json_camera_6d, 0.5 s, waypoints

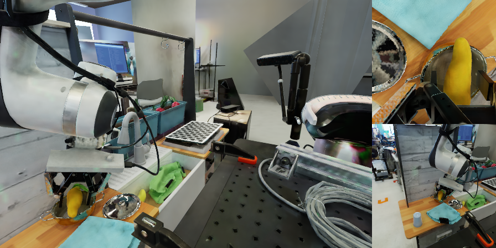R -283 198 465, -28 93 23, -85 -13 -51, 53. Camera 373, 0 -95 -31
{"arm": {"position": [-0.283, 0.198, 0.465], "rotation": [0.448, 0.341, -0.827, -0.847, -0.133, -0.514], "gripper": 0.053}}

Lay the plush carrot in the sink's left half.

{"arm": {"position": [-0.284, 0.200, 0.463], "rotation": [0.454, 0.336, -0.825, -0.846, -0.127, -0.518], "gripper": 0.000}}
